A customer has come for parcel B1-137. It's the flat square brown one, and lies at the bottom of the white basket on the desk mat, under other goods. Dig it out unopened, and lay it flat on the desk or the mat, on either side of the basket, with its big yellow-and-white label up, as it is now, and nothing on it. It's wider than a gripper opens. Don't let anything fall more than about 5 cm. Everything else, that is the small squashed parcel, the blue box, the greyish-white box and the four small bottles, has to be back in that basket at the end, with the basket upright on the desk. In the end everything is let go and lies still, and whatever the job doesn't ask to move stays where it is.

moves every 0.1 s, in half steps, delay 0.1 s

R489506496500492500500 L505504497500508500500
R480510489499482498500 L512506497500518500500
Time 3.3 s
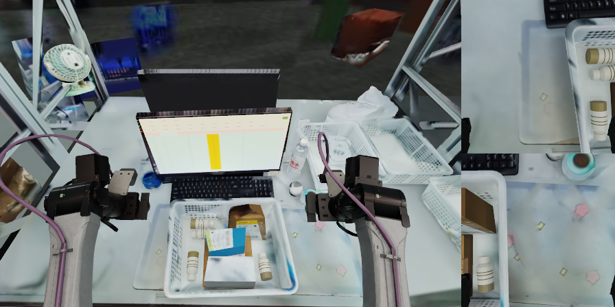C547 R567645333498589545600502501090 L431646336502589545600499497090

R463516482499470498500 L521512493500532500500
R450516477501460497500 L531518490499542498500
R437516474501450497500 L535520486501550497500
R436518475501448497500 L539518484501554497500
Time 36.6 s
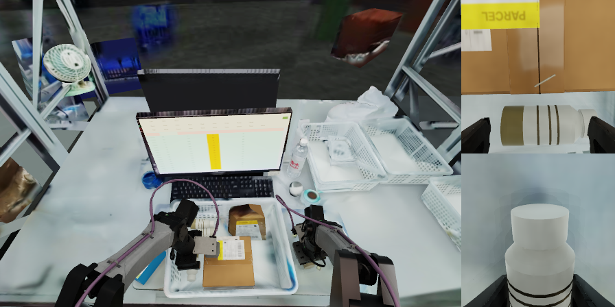C547 R569715324508600505598491519037 L475701319527596498501498400063

R496500526511498506500 L502498504
R498498514511498506521 L502498504
R500498500511498506521 L502498504
R500494500509498505514 L502498504
R497484508509496505500 L503498503
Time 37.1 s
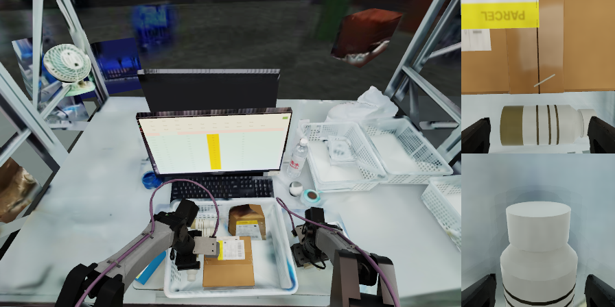C547 R569717322508600506598491518057 L475701319527596498501498400063

R497452517511496506500 L501498502
R496426515511496506500 L501498502
R498398514511496506500
R497384512509496505500
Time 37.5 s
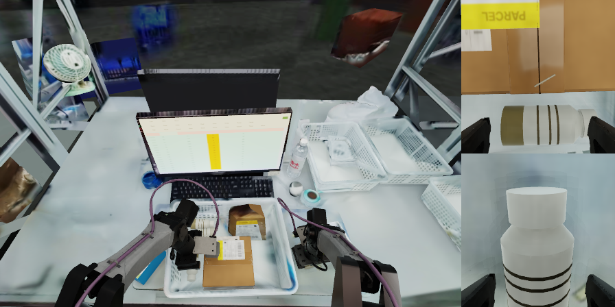C547 R569713322508599508598491518058 L475701319527596498501498400063

R496386502503496507500
R486392484502498508500
R479396474500500509500
R473402470502500510500
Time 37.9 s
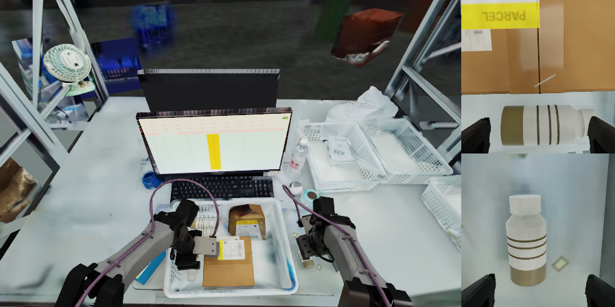C547 R570698324508599512598490518058 L475701319527596498501498400063

R459412464506504513500
R440424455511508515500
R434434453511508515500
R429448451514512516500 L503502501
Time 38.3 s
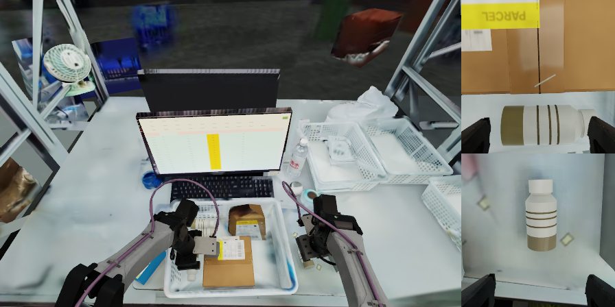C547 R565687319507599515598491517058 L475701319527596498501498400063

R426464448515516517500 L502508499
R428476449515518517500 L502510499
R438496451512520517490 L501520497
R449512460511520515490 L498530492
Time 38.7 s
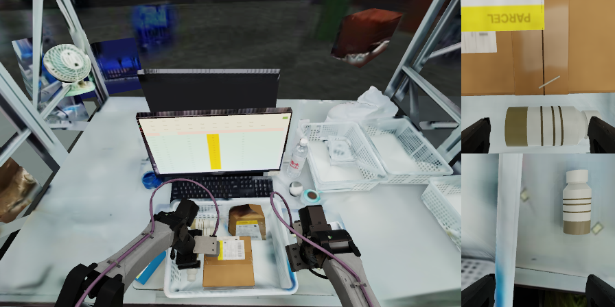C547 R554683311503597522599494514056 L475701320527596500501500400063

R466536474508518512495 L499540487
R481546493509516509500 L497546484495498503500
R492542510510512507500 L498548486495498503500
R494532520514508507500 L498550486495498503500
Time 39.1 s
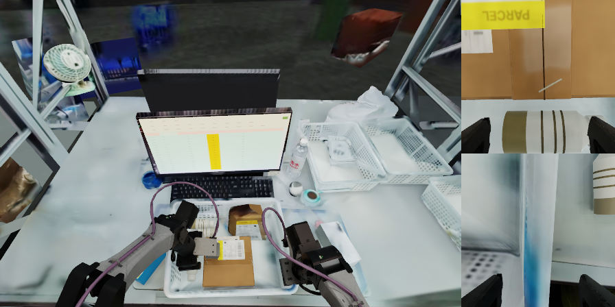C547 R550691304501598520600497508048 L475704320528596501501501400063

R492514526516504506500 L498548486495498503500
R491504524514502507500 L496544486495498503500
R491492524514500507500 L497536488495498503500
R491488519511500506500 L497530488495498503500
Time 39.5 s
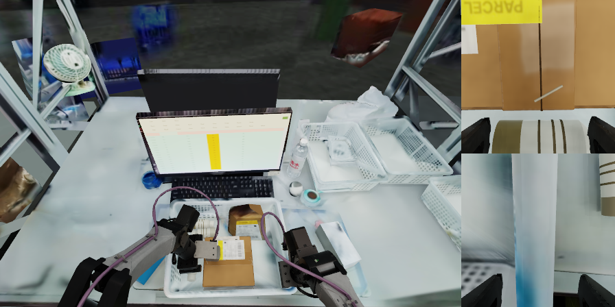C547 R550697305501598522600498505048 L475708319528596501501501400063

R491486515509500505500 L496526486495498503500
R492484512509500505500 L495524485493498503500
R494486511509500505460 L494522483493498503500
R494484511509500505460 L494520483493498503500
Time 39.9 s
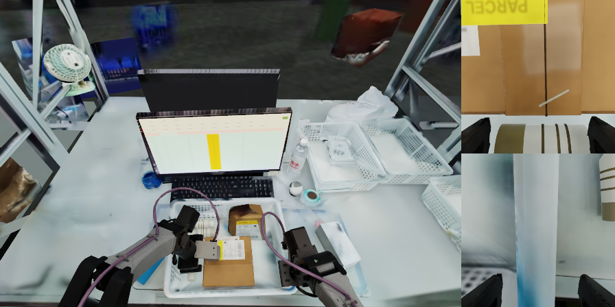C547 R549697306501597523600498505039 L475709320528596502501502400063

R493486510506498504471 L494520483491500504500
R500488509506496499482 L495518485493500503500
R501488511506496499482 L497512488
R501488511506496499482 L497504493
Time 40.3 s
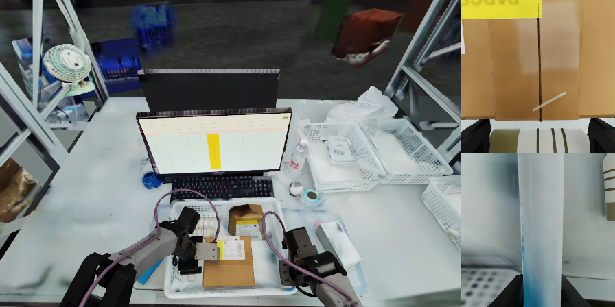C547 R549697306499597523600500504018 L475711318527596500501499400063

R501490511506496499490 L506502499499500498500
R501490511505496497490 L512504501500500496500
R501490511505498497490 L528504503499500489500
R502490510505498497490 L540504501500500485500
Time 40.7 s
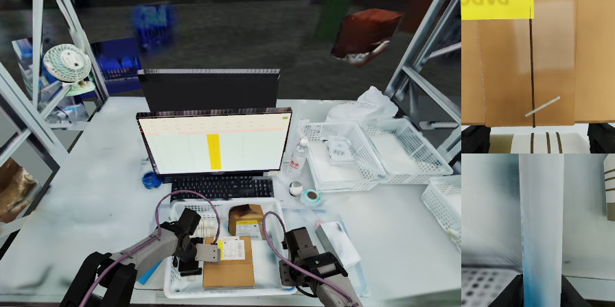C547 R548696306498597524600501504018 L475712318528596499501499400063

R502492510 L554500502502500479500
R502494508 L566498500501500473500
R503496507 L572496504500500471500
R503498505 L575496505499498470500
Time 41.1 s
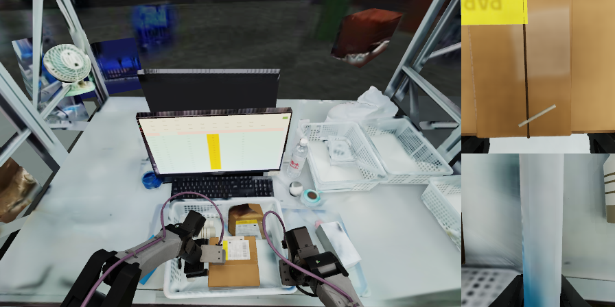C547 R548696306498597524600501504018 L482713317534594499501498400063

R503498505 L571494507502498471500
R503498505 L570492508502498471500
R503498505 L558494502489492476488
R503498505 L547498496476486482488
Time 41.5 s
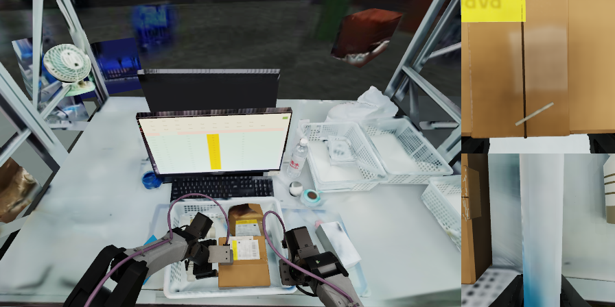C547 R548696306498597525600501505018 L490714317543590498502497400061

R503498505 L540498491466482487481
R503500505 L542492490462480489486
R503500505 L534488493471486489492
R504500505 L530490488470486492487
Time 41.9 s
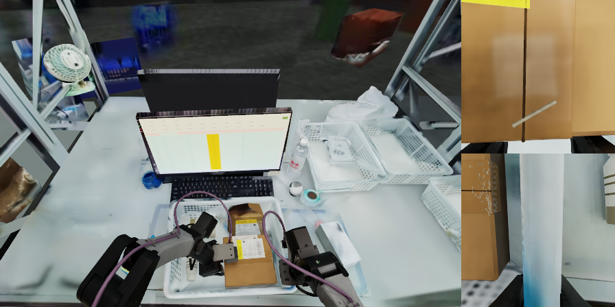C547 R548695306498597525600501505018 L495715315547588488510481402039

R504500505 L526492484469486494487
R504500505 L526492486470486496493
R504500505 L521492488477490497500
R503500503 L520492486475490498489
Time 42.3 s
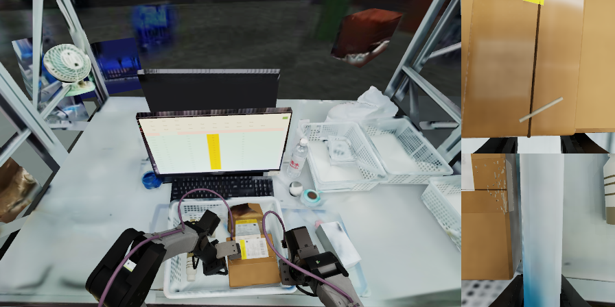C547 R548695306498597525600501505018 L497715313549585481517469406027

R503500503 L518492483469490499489
R503500503 L520490486472492497494
R503500503 L519488489476492496494
R503500503 L519488485475492494494
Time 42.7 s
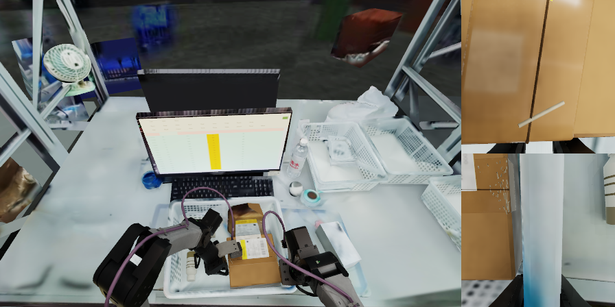C547 R548695306498597525600501505018 L498715312547584474523459412016

R503500503 L519486489481494491500
R503500503 L520486495487496491500
R503500503 L520486495491498489500
R503500503 L519486498492500488500
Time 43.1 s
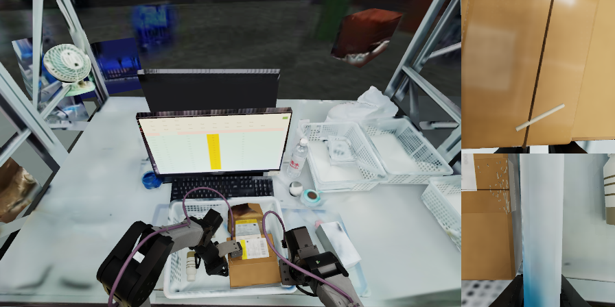C547 R548695306498597525600501505018 L498715311547583470527455415011

R503500503 L519486498492500488500
R502500504 L519486498495502489500
R502500504 L519486498495502489500
R502500504 L518486501497500488500
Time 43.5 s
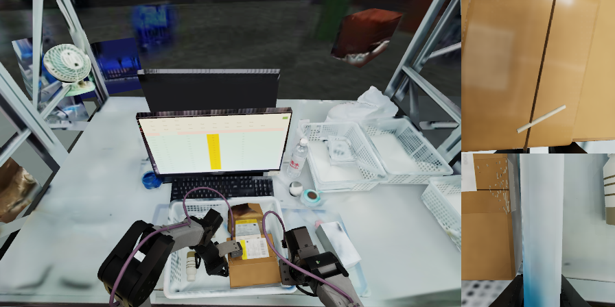C547 R548695307498597525600501505018 L498715310546583469527453416011

L519486502499500489500
L517488503499500489500
L516488501499502489500
L515488500500502491500
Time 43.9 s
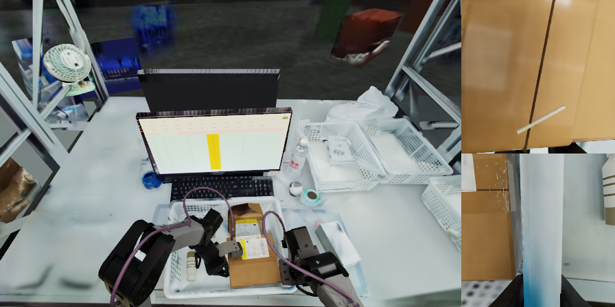C547 R548695307498597525600501505018 L498715310547582468527452417011

L513488500500500491500
L513488500500500491500
L513490500500502491500
L513490500500502491500
L513490500500500491500
L513490500500500491500
L513490500500500491500
L513490500500502491500
L513490500500502491500
L518488505502500486500
R498500501 L523488512504500480500
R496500500 L526486512504498476500
R493502499 L531484514506498475500
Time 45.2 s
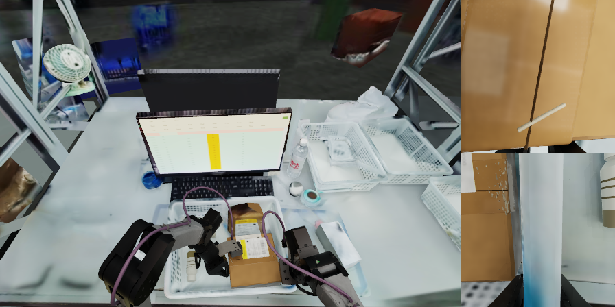C547 R549695307499596526600499505018 L498715310549581467527450418011

R492502497 L531464519499492470510
R491502495 L532440523495488465510
R490502493496502506490 L532436527493486461524
R490502492496502506490 L530438528494490463519
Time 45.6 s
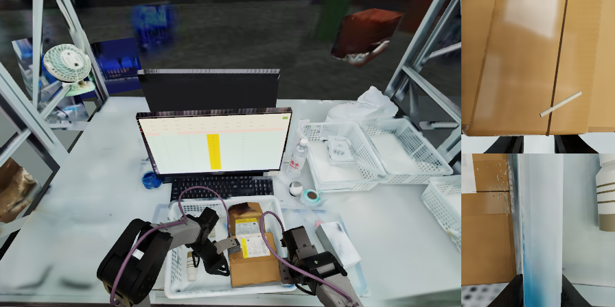C547 R549695308501596528600497506019 L499713311555576466528445421023

R490504492494502507490 L531442530500496462529
R489504490494502507490 L530448528504502461520
R489504490493502510490 L531446525507510457528
R488504488493502510490 L531446519508516455519
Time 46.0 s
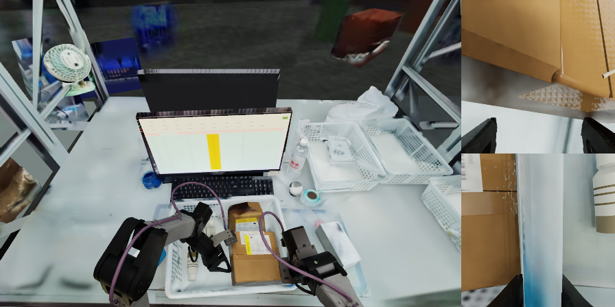C547 R549695308503596528600496506019 L499708315565569468525441424059

R486504489493502510490 L539442513508520461525
R486504489493502510490 L546440505509520467516
R485504487492502512490 L550430495499514474510
R483506486491502515490 L549428482486506480500
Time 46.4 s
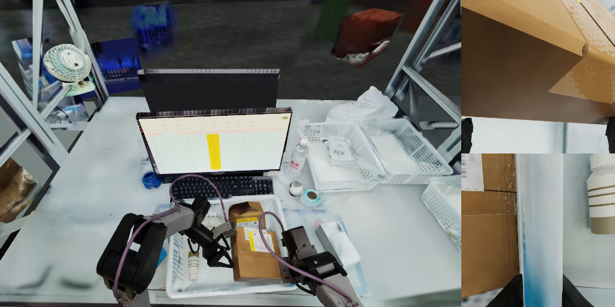C547 R550695309505596529600493506020 L502701319573559466511440420087

R483506486491502515490 L547420483477500484500
R483506486491502515490 L543416483470496492500
R483506486491500515490 L531432481473496499500
R484506483491502515490 L516456492474484510500
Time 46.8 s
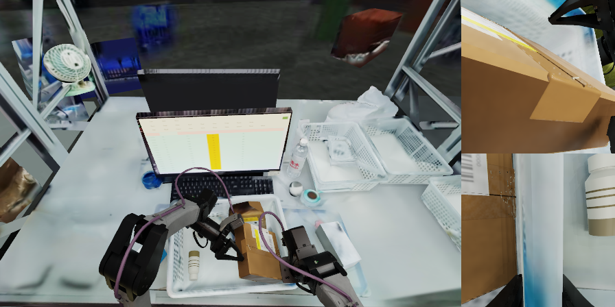C547 R550695309505595530600493506020 L511687319581544460501432427089

R483506482490502516490 L512474501474474516500
R485506481490504516490 L517482508479466527500
R485506481490504516490 L522490514485458533500
R482506480490502516490 L523496516484454538500
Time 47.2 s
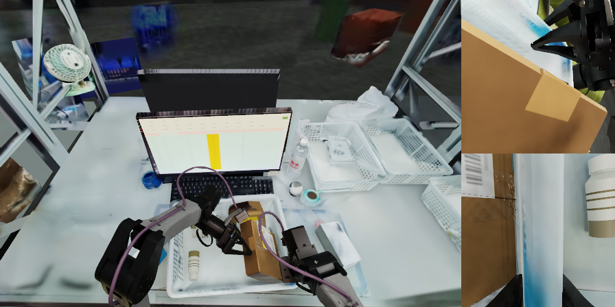C547 R550695309505595530600493507020 L516680319584539462509422439089

R482506480490502516490 L519504522482448543500
R483506482490502516490 L515516528481444546500
R483506482491500513490 L511524533482440548500
R483506482491500513490 L508526536487436548500
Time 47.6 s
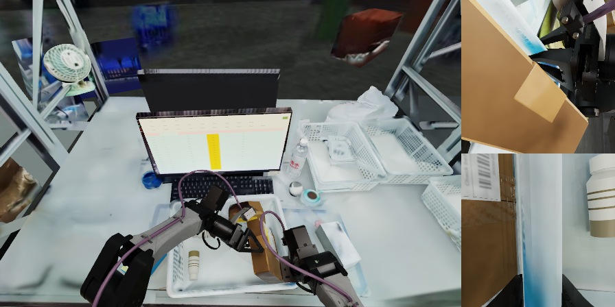C547 R550695309503595530600495506020 L522676317584545469527416453089

R485504483492500510490 L505524540491434548500
R488504483493498508530 L496538535493436552500
R492506484493498503530 L486554531490440555500
R498480486492498502524 L481564531492442559500
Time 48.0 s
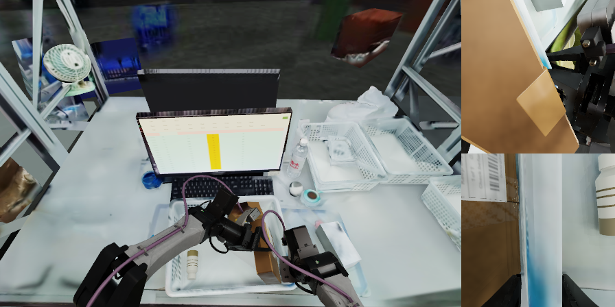C547 R549695309500596529600499504035 L526677316580556479549418471089

R504456485492498502500 L476566535493444561500
R520436495489496501511 L475556538496446563500
R535432499485492500511 L477546541500448566500
R529460491481490498505 L473540541504456557500
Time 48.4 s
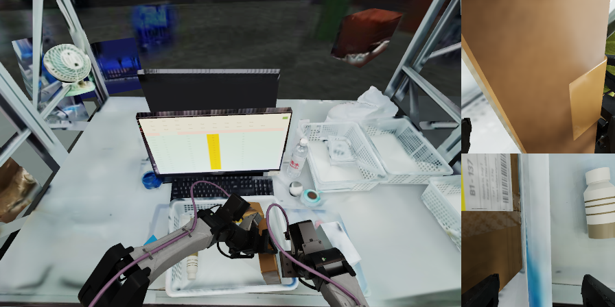C547 R551686311500595533600499503055 L528682315570570484569428489089

R534486493475480498500 L466542540508460556492
R543500498471474500500 L458544539511462557492
R554498508474478501500 L460544538512466556494
R551504521478472501500 L459542534516470554489
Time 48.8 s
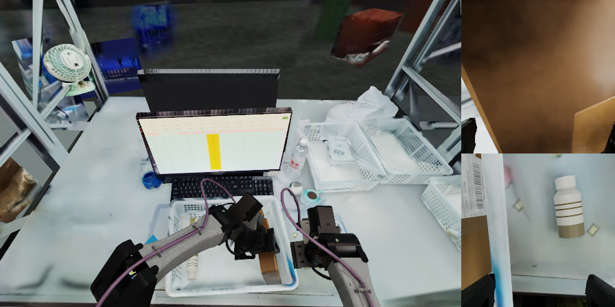C547 R560681315502597525600497504058 L530684315558580488581441499082

R545518526478468504500 L451544533519470555489
R533518518483472506500 L448542535520474548494
R519532518487478506500 L450534536520478539500
R504540518492482506500 L452528540519482531500
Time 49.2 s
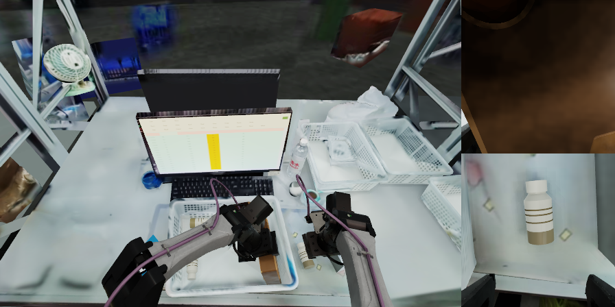C547 R569683319501599515599497512058 L529686315547588491588453504071

R498544519494486505500 L456524538518484529500
R494548511494490505500 L460520538520486524493
R488548503494492507500 L463516539520488519493
R488544497493494508500 L467512537518488516500
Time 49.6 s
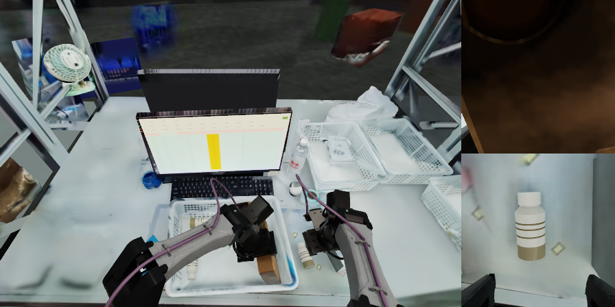C547 R571688324501599515598496517058 L528687315544589492590456506067

R488540497493496508500 L468510537519490513500
R487536495493496508500 L469510534519490513500
R485532491493496508500 L471508533519490513500
R484532490493496508500 L471508533519490513460
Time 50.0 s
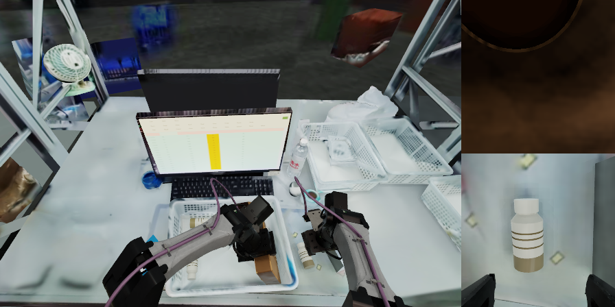C547 R572691325501599516598496518058 L528687315544590492590457506065

R482534490491496509500 L469508534519490513460
R482534489490496507500 L471510533519490513460
R481530487490496507500 L476506535520492511460
R482524484491498509500 L476506535520492511460
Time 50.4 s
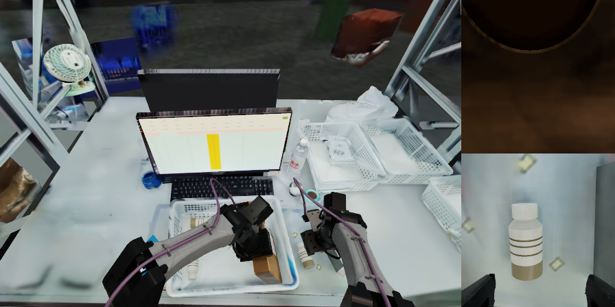C547 R571693326501599516598496518058 L527687315543590492590458507047

R485520483490498507500 L477506532518492510460
R485520481490498507500 L477506532518492510490
R485520481488498508500 L480506533518494510490
R485520481488498508500 L481504531516494510490
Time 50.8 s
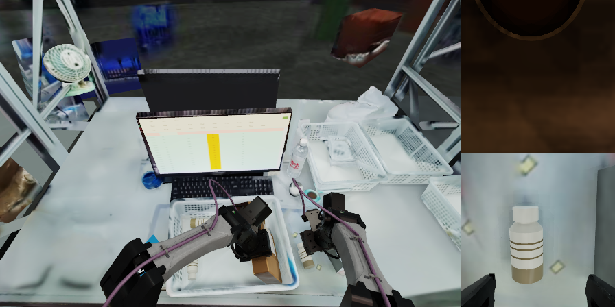C547 R571694327501599517598496519058 L527688315543590493590457507047

R485516483490498507500 L484504527514494511490
R488510483492498506500 L488504521510496508490
R492504488495500504500 L490504518510496507490
R495502494 L491504515508496507490
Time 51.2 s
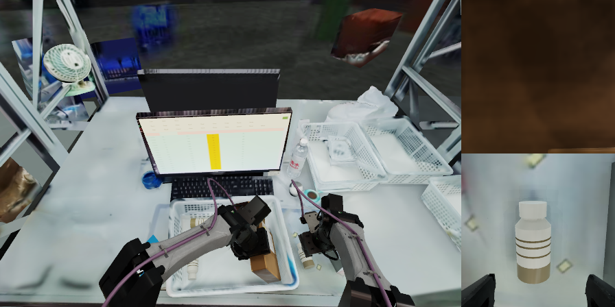C547 R570696325499599514598499519058 L525688317542591497591458506047

R497502495 L492502512505498506490
L494502507
L497502503
L496502502
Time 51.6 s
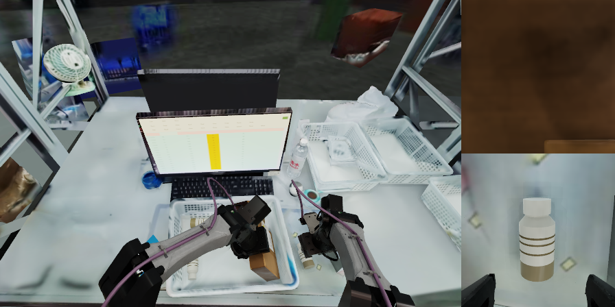C547 R569696325498599513598500519058 L525688319540592500591460505046

hold
hold
L501504497
L501504497
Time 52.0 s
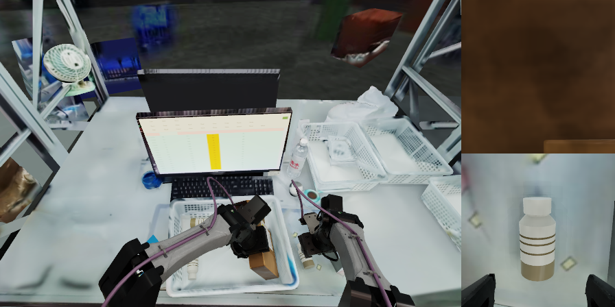C547 R569696324498599512598500519058 L524688319539592501592461506047

L501504497
L503504497
L503504497
L502504495
L502504495
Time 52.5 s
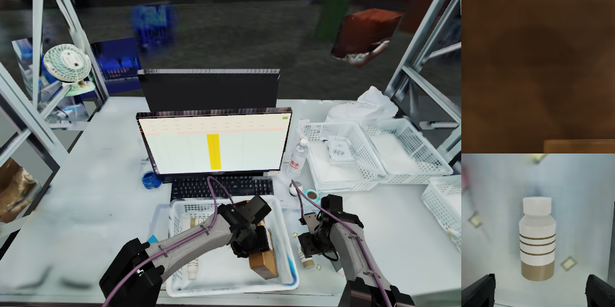C547 R569696324498599512598500519058 L524688320539592501592461506047

L502504495
R497524499 L496478495497500499505
R495546498497500499500 L491450495
R496560500 L486422493499498498500
R499556512 L488398492499498494500
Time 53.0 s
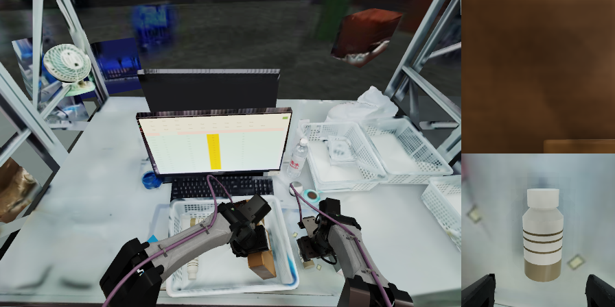C547 R568701322497600509598502519058 L522686320536593501593464507047

R505550520507500497500 L493382490501500488500
R506544523509500496500 L492372488501500484500
R506540523509500496500 L492366482501502482500
R506538522509500496500 L488362479501502482500
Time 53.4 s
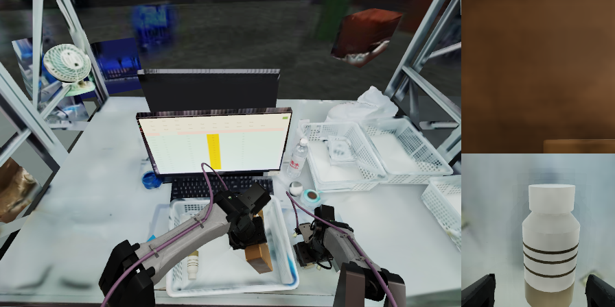C547 R567710321496600507598502519058 L520675322532595502594468509047

R506526522509500496500 L495386474501504482500
R507520519507500497500 L480394472502502479500
R507516519507500497500 L466402469500498480500
R507514515507500497500 L465402472499496478500
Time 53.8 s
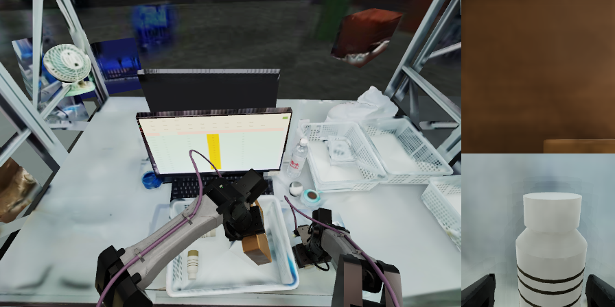C547 R567715322496600508598502519058 L516663323533594506594467510047

R505510511 L454408477505492473500
R505504511 L444422479508490470500
R506500513 L437438483510488469500
R505500511 L437452487510488469500
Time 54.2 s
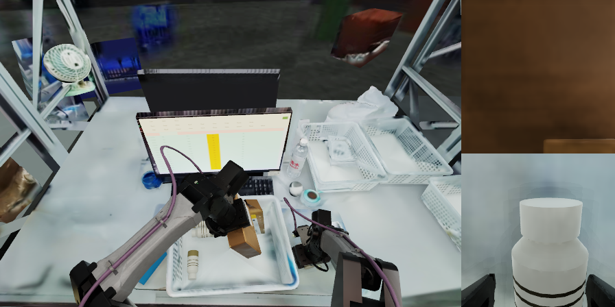C547 R568716322497599509598501519058 L505655325535593513591463518047

R504500509 L444462493512488468500
R505500506 L447466496515490467500
R504500505 L474464492514496467500
R503500503 L478460495517498466500
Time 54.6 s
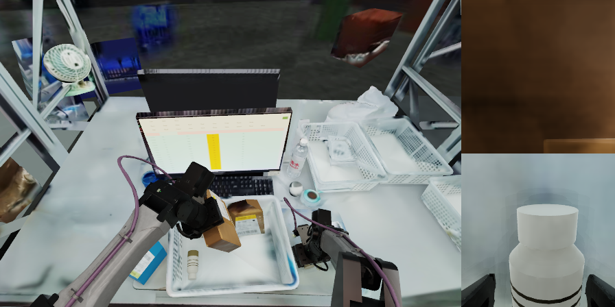C547 R568716323497599511598501519058 L488655326535591522587460529047

L476458500518498463500
L460464503520492462500
L478462499518498467500
R500500500499500498495 L482458499522502466500
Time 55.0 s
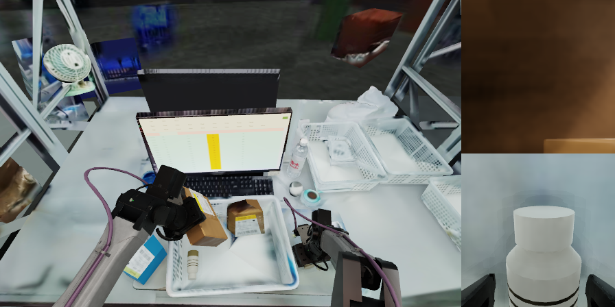C547 R568716323498599511598500519058 L476655328536588531581454538047

R500500500500500500495 L480458505524502465500
R500500500500500500490 L463462506525496464500
R498498501498498501490 L484460503525502469500
R498498501498498501490 L487456506527504468500
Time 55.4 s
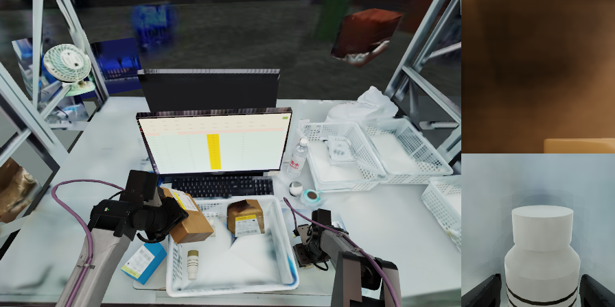C547 R568716323498599511598500519048 L464655330536585539573449545047

R499498503500500500490 L483456510529504467500
R500496504500500500490 L467458515531498466500
R500496504502500499490 L485456511531504471500
R500496504502500499490 L491454513535508471500
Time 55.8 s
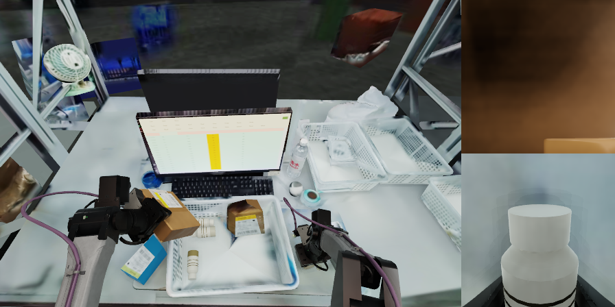C547 R568717323498599510598500519038 L452655331535581546564443551047

R500496504502500499495 L485454516538506472500
R502496504502500499495 L467456519539500471500
R502496504502500499495 L489454518537506476500
R502480504502500499505 L491458519539506475500
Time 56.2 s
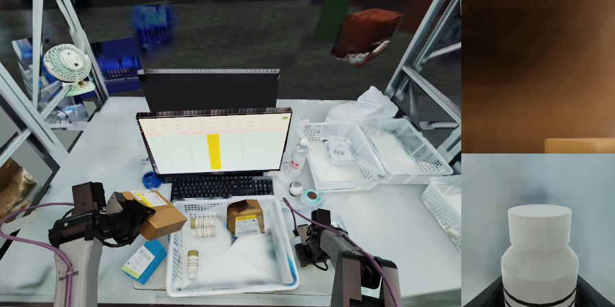C547 R568716323498599510598500519037 L440656333534577554555437555047

R501462502 L486464522541504475500
R501448502 L467472524543498474500
R501458497 L485464525541504479500
R498450490 L488464527542506481500
